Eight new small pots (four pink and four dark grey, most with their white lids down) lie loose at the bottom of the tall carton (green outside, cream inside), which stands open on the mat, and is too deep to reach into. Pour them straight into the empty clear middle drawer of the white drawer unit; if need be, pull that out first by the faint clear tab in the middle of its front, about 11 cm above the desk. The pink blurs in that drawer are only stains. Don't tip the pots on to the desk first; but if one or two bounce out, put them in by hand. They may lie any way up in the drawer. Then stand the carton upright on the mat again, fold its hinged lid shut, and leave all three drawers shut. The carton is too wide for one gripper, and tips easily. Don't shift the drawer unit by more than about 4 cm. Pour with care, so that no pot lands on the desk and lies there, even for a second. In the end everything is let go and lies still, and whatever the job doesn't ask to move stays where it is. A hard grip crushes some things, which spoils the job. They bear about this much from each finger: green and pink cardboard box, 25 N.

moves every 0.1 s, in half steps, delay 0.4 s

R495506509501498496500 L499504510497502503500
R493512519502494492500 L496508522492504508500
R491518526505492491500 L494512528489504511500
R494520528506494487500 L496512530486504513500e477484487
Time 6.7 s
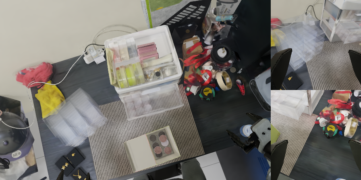C577 R573689264450559564580505559082e590685203 L442692225511524596599493490082e474700169

R492520529506494487500e507490504 L496514530487504511500e477482485
R494516521503496488500e510486501 L501508525491506510500
R488514520502492492491 L501508525493506509500
R485514523505492491491 L499510527490504512500
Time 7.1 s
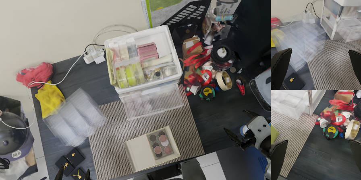C577 R571691267449559562578502562082e590686204 L441694229512529595599497489082e472700170

R487516525505490489495 L498512531489504516500
R489518526506492487500 L498514531488504513500
R492518529506494485500 L498512531488506513500
R495512519505496489500 L497508520491504510500
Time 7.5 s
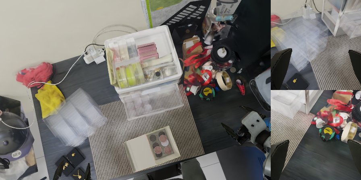C577 R570694271451561562576496564076e591685205 L441696233513535593599501486082e469698168

R493512519508494488495 L499510520492502512500
R490512520510494486495 L499512525494502515500
R487516523511492484500 L502512530491506518500
R487516525511492484500 L502510532490506520500e475488508
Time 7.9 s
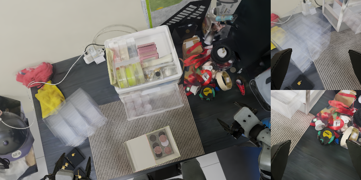C577 R568698275451562561573490568074e591685207 L441698238513542590598508482082e465697170

R490514520508494486500 L501508525493506517500
R486512519511494484495 L503510526495506517500
R485514517513494483495 L505510526497506520500
R481514517516492481500 L506510531496506524500
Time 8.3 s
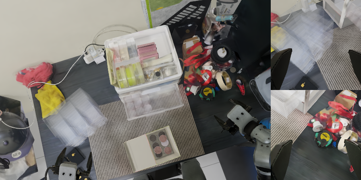C577 R566701278453563562569483570070e591686209 L441700242511548587597515480082e462696172

R479512517515492483500 L507510529496506524500
R476512512517492482500 L511510528497508526500
R475514510519492483500 L511512526498508529500
R471514507522492481500 L515510527500510529500
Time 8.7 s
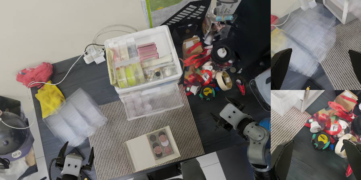C577 R563704281456564563565474572065e590686210 L442703247509552585594523476082e459695173

R479506507516494486500 L509504519502508523500
R479504502518492486492 L512504518504508524500
R475506499521492485492 L512506516505510526500
R472508496524490482495 L516510517504512530500
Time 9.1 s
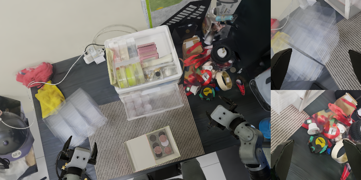C577 R560707282459563566560464572065e590687209 L444705251506555583590534471082e458694174

R469506493526490482495 L517512513505514533500
R469506491527488485500 L518516511506514531500
R468504489528488487500 L516516509506514531500
R468504487528486487495 L515518504507514529500
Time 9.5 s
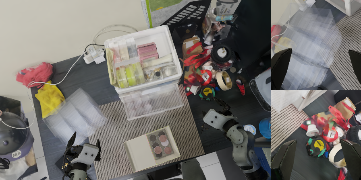C577 R556711282463560571553451569058e589688207 L446708254502555583582547467082e458694174

R471506486528486487495 L515518500508516529500
R469504483528486487500 L515518498508518529500
R469504483528484489495 L514518495509518527500
R472504482527482491495 L512520493508518525500
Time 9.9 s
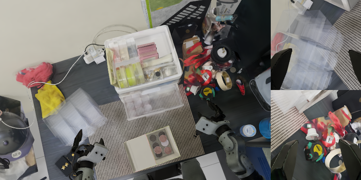C577 R552714280464554576544438565053e588688203 L449711255500553585570561462082e458693172

R474506482527480493500 L513522491508518525500
R479500486520486495500 L508514494505514518500
R481500486518486497500 L508514492506514514500
R481500486519484497500 L507516490506516514500
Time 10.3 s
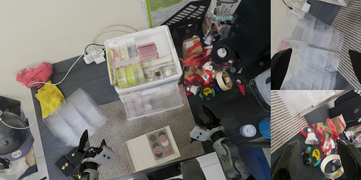C577 R549716278463546581536427558048e588687200 L451715255500550586557571459082e459692169

R481504484522480496500 L509522484506518516500
R483502487518482497500 L508516488505514514500
R483502487517482498492 L508516486505514512500
R483502487516480500492 L508518486508516510500
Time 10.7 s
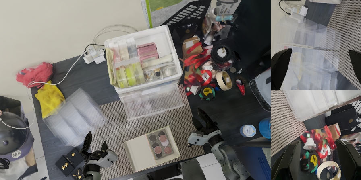C577 R546717275457536583528418550045e588686198 L453719253502547588545578457082e460690166

R483504487519478499495 L509522482508520510500
R484502489515482500500 L508516486506516508500
R484502489515480500500 L511516482506516508500
R482500491516478500500 L516516481509518507500
